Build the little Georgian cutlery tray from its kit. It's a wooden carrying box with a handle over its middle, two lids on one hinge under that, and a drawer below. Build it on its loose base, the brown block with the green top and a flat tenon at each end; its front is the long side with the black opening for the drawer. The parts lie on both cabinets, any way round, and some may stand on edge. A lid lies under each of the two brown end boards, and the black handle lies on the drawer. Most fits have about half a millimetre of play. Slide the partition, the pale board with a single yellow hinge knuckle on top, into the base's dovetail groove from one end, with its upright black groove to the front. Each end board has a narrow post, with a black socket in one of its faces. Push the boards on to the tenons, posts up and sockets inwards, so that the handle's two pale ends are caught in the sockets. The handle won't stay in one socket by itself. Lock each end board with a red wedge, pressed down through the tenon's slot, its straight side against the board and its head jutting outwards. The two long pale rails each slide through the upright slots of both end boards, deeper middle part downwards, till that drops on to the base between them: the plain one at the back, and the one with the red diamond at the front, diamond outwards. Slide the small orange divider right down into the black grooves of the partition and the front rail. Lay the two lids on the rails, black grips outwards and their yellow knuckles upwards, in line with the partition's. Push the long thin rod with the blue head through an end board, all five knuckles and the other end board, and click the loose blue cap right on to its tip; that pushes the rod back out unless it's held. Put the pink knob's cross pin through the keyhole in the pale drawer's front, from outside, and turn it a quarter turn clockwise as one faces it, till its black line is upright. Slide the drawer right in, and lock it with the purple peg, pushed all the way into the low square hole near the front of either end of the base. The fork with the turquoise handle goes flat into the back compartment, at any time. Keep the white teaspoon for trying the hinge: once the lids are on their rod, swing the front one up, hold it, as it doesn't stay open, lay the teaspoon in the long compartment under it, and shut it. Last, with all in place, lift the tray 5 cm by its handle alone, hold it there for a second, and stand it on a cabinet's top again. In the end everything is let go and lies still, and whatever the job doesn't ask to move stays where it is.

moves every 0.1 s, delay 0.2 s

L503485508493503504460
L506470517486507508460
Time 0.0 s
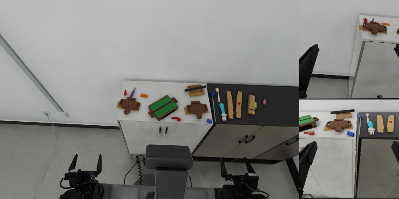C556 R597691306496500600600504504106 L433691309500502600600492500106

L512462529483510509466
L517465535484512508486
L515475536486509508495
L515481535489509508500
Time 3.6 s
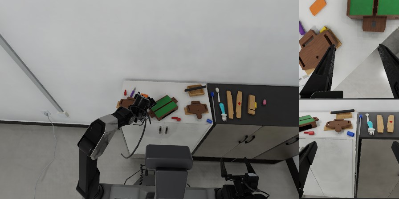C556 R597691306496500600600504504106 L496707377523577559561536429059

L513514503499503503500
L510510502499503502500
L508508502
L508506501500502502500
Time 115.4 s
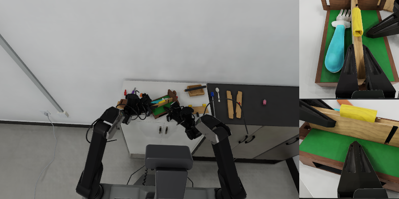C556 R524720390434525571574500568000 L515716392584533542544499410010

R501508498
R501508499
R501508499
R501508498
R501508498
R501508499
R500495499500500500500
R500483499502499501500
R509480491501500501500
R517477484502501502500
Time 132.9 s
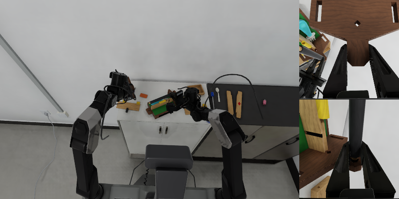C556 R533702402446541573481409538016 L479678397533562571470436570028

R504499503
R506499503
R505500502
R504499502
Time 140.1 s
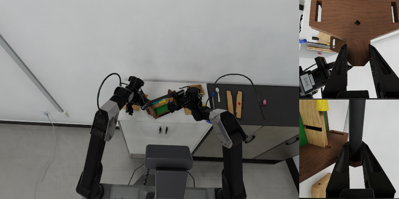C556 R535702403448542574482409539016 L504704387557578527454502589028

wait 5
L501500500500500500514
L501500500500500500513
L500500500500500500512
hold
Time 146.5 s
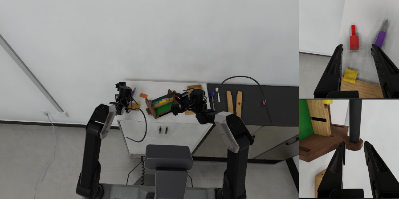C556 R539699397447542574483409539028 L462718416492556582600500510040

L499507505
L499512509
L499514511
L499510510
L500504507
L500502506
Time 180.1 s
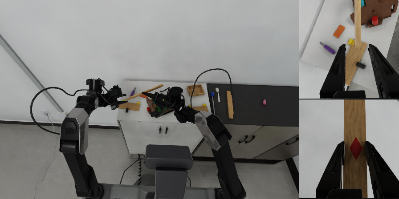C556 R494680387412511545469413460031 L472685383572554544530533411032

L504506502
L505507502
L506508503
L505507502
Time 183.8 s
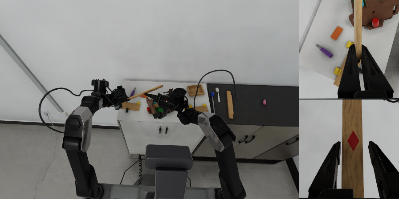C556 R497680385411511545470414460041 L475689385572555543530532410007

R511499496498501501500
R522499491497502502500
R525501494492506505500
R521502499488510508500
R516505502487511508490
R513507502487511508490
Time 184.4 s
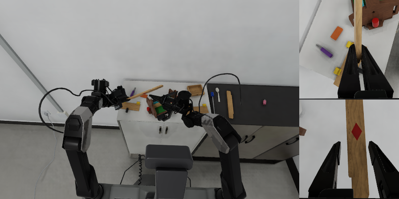C556 R504681383413510549473409469041 L475689385572555543530532410007

R512507502487511509494
R511508501486510509500
R511509501486510508500
R511508502487510508500
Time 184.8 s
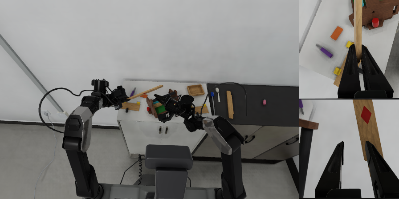C556 R510683384421509560482402492032 L475689385572555543530532410007

R511507502487510509500
R511507502486510509500
R511508501486510508500
R512509501486510508500
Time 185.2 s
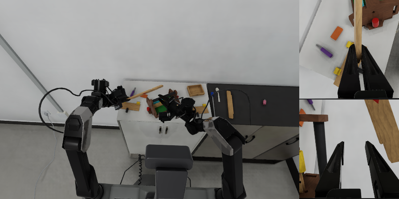C556 R515686386429512569496401513032 L475689385572555543530532410007

R512509502486511508500
R512509502486511508500
R512507503486510508500
R512506503486510508500
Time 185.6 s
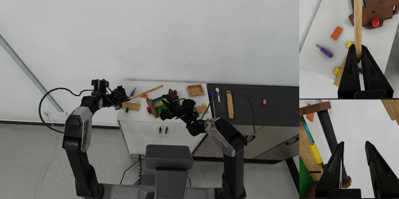C556 R521690387438518577512406531032 L475689385572555543530532410007

R512506503487511508500
R512506503487511508500
R512506503486510509500
R512506504486510509500
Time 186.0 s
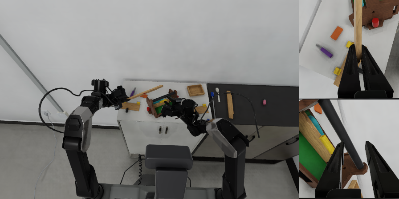C556 R525694388447527581529417547032 L475689385572555543530532410007

R513505505487511508500
R513506504487511508500
R513505504487511508500
R514505505487511508500
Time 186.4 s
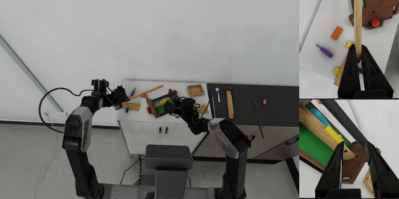C556 R530697389455537581547432557032 L475689385572555543530532410007

R513506505487511508500
R513508505486511508500
R513508504486511508500
R513507505486511509500
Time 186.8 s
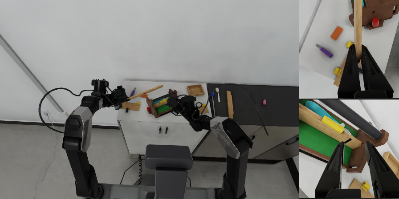C556 R535700390462547579563451560032 L475689385572555543530532410007

R513507505486511509500
R513508505486511508500
R512508504488509507500 L496502486496498502494
R510508504489508506500 L491504471493497504494
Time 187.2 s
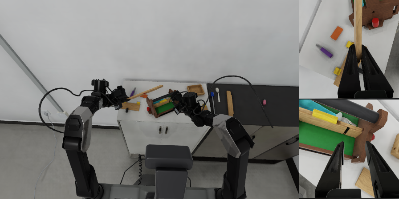C556 R540702391467558575578472556032 L475689385572555543530532410007

R509507504490507505500 L490503465492497505494
R508507505490507505500 L490503465492496505494
R508509505490508506500 L489506464491496505494
R507509505491507506500 L490506466491496504494
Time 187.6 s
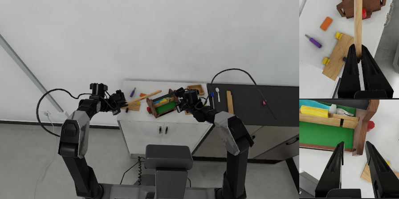C556 R544705392469565569586488550032 L472691375567562541531526409007

R502514510494504503500 L489511469491496505494
R496518516497502501500 L487518470489495506494
R494520516 L489519473490495505494
R496516509 L489524480490495504494
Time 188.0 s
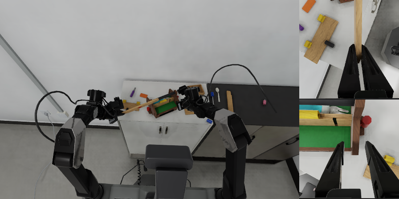C556 R545708394469569565590499544032 L468695363560572536534518408007

R499508504 L489529484490496505494
R499503501 L489530487490496505494
R499500501500500501468 L490532488490495505494
R500500500500500501468 L490530490491495504494
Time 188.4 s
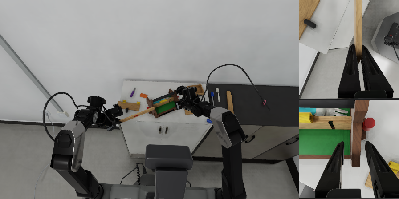C556 R544713397470571564590499543032 L463704355552580529538509408007

R500500501500501500482 L491528491492497504494
R500499501500500500490 L492522494494497503494
R500500500500500500490 L501511500497498502494
R500499500500500500490 L507503504
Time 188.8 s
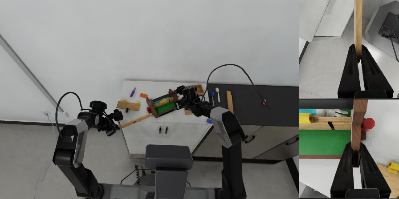C556 R544713397470571563590500543010 L460715352546586522542501409007

L511499506
L508499506
R500503500 L504499504
R500506500 L501499502
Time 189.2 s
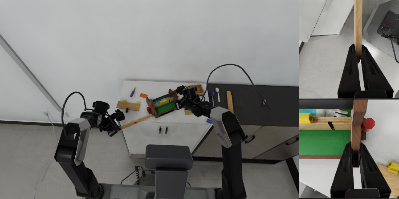C556 R544713397470571563590500543010 L462716352545587521544500410007

R500508500
R500508500
R500509499
R501508498
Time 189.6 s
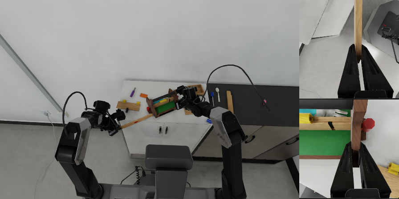C556 R544713398469570564590500543010 L462716353545587521544500410007

R501508498
R501508498
R501508498
R501508498
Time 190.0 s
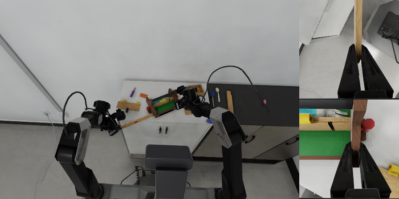C556 R544713398469569565590500543010 L462716353545587522544500410007

R501508498
R500507498
R501507498
R501507498 L503501502
R501507498 L505502504
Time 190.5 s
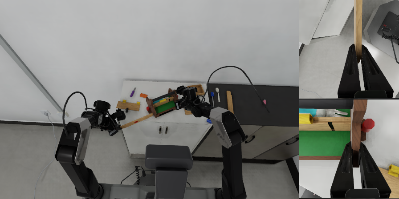C556 R544713398469569566590500543010 L462716353545587522544500410007

R501507498 L505502505501501499494
R501507498 L505501504501501499507
R501507498 L506500504
R501507498 L508500504
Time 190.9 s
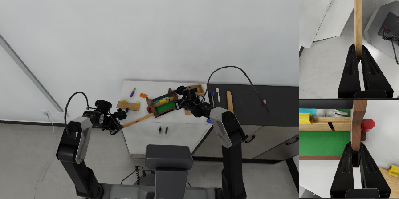C556 R544713398469568566590500543010 L464717354545587522544500410007

R501507498 L506500503
R501507498 L505500503
R501507498 L506499503
R501506498 L507499504
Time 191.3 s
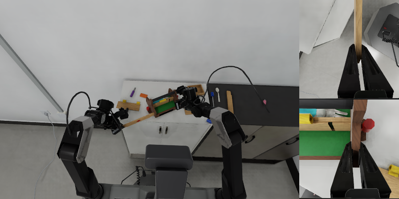C556 R544713398469568566590500543010 L466717355545586522543500410007

R501507498 L507499503
R501507498 L507500503
R501506498 L507500504
R501507498 L507500504
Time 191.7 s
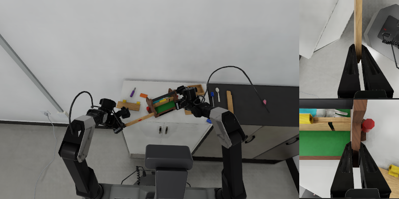C556 R544713398469568566590500543010 L468716356545586522543500410007

R501507498 L506499504
R501507498 L507499503
R501507498 L507500503
R501507498 L507500503
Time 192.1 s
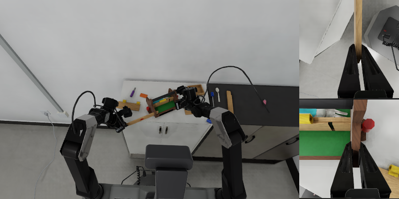C556 R544713398469568566590500543010 L471716358545586522543500410007

R501507498 L507500504
R501507498 L507500504
R501506498 L507501503
R501506498 L507501503
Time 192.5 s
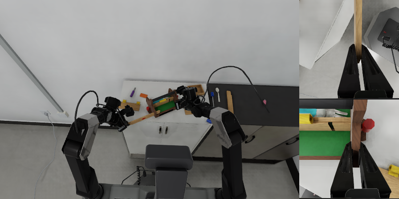C556 R544713398469568566590500543010 L473716359545586522543500410007

R501507498 L507501504
R501507498 L508500504
R501507498 L508500504
R501507498 L507500504
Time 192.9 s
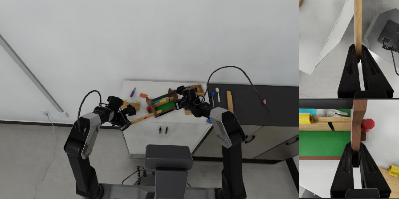C556 R544713398469568566590500543010 L476716360545586522543500410007

R501507498 L507501503
R501506498 L507501503
R501507498 L507501503
R501507498 L507500503
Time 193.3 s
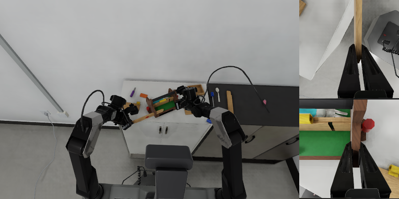C556 R544713398469568566590500543010 L479716362545586522543500410007

R501507498 L507500503
R501507498 L507500503
R501507498 L507501503499500501500
R501507498 L507501503
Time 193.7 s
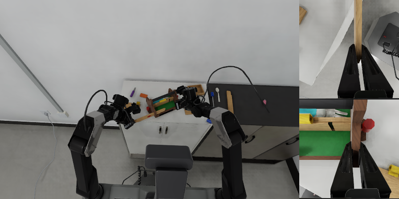C556 R544713398469568566590500543010 L481716363546586522543501410007

R501507498 L508501503
R501506498 L505501502
R501506498 L504501501
R501507498 L505500502
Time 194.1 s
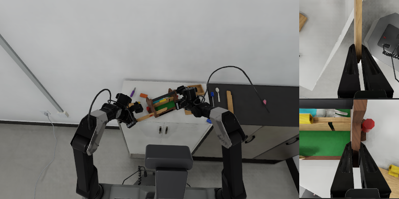C556 R544713398469568566590500543010 L484716364545587522543500410007

R501506498 L507501503
R501507498 L507501503
R501507498 L506501503
R501507498 L506500503
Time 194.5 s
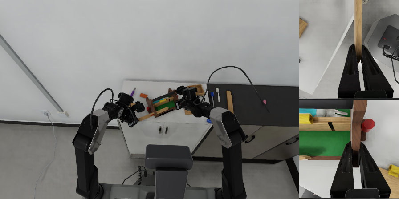C556 R544713398469568566590500543010 L486716365545587522543500410007

R501506498 L507501503
R501506498 L507501503
R501506498 L507501503
R501507498 L505500502
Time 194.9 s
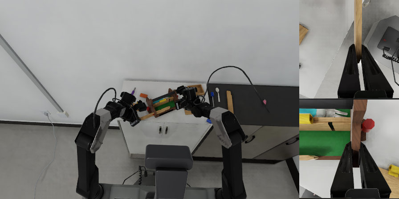C556 R544713398469568566590500543010 L489716367545587522543500410007

R501507498 L505500502
R501506498 L506501502
R501506498 L507501503
R501507498 L507501503
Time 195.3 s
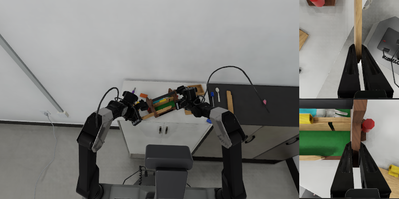C556 R544713398469568566590500543010 L491716368545587522543500410007

R501507498 L507500503
R501507498 L507501503
R501506498 L507501503
R501507498 L507501503
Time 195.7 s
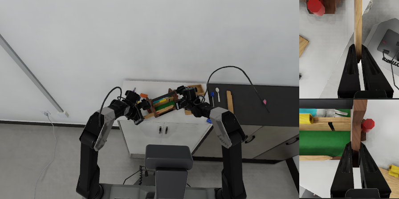C556 R544713398469568566590500543010 L494716369545587522543500410007

R501507498 L507500502
R501507498 L505500502
R501507498 L505500502
R501507498 L506500502
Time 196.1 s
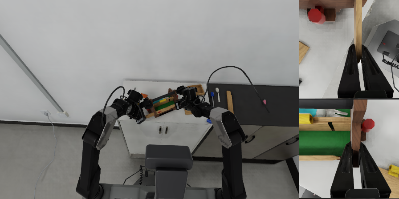C556 R544713398469568566590500543010 L497716370545587522544500410007

R501507498 L507500503
R501507498 L507500503
R501507498 L508500503499500501500
R501507498 L507500503
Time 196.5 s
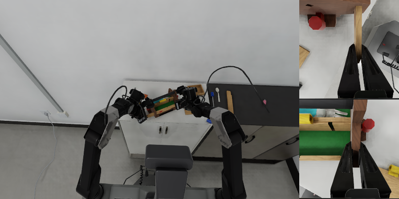C556 R544713398469568566590500543010 L499716371545587522544500410007

R501507498 L507501503
R501506498 L507501503
R501507498 L507501503
R501507498 L507500503
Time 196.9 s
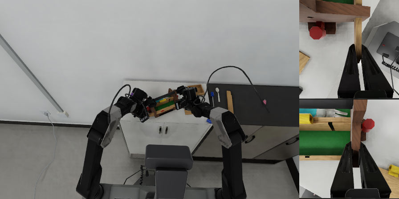C556 R544713398469568566590500543010 L501716372544587521544500410007

R501507498 L507500503
R501506498 L507500503
R501507498 L508500503
R501507498 L507500503
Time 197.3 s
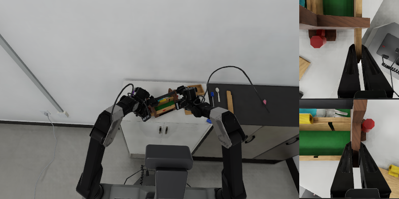C556 R544713398469568566590500543010 L504716374544587521544500410007

R501507498 L507500503
R501506498 L507500503
R501506498 L507500503
R501506498 L507500503
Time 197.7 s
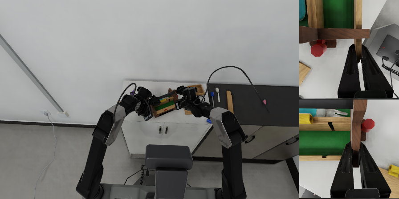C556 R544713398469568566590500543010 L506716375544587521544500410007

R501506498 L505500501
R501506498 L502500500
R501506498
R501506498
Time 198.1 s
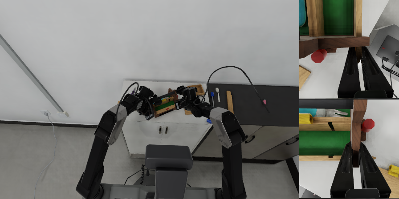C556 R544713398469568566590500543010 L508716376543588521544500410007

R501506498
R501506498
R501506498
R501506498
R501506498 L500501500501500499508
R501506498 L499503500
R501506498 L499504500501500498500
R501506498 L499505501501500497500
R501506498 L497504500
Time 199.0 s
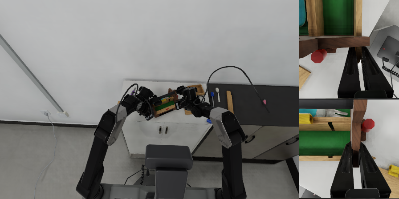C556 R544713398469568566590500543010 L508717375544587522544501410007

R501506498 L496502499
R501506498 L496500499
R500506498 L496501499
R501506498 L496502499
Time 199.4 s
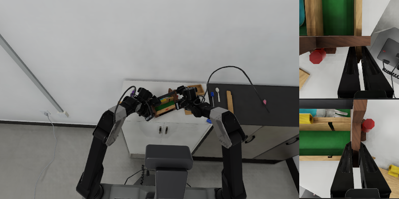C556 R544713398469568566590500543010 L508718376546586523544501410007

R501506498 L496502499
R500506498 L497502499
R501506498 L497502499
R500506498 L497501499
R500506498 L498501499
R501506498 L498501499
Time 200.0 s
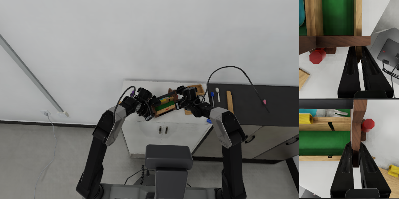C556 R544713398469568566590500543010 L508718375547586523544500410007

R500506498 L498501499
R500506498 L499501499
R501506498 L499501499
R501506498
R501506498
R501506498
R501506498
R501506498
R501506498
R501506498 L499501499500500501514
R501506498 L499501499500500500514
R501506498 L502499502501500499508
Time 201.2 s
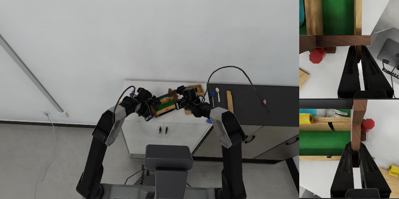C556 R544713398468568566590500543010 L507718375546586522544500410009

R501506498 L503496505
R501506498 L502496504
R500506498 L502497503
R501506498 L496485500502501499500
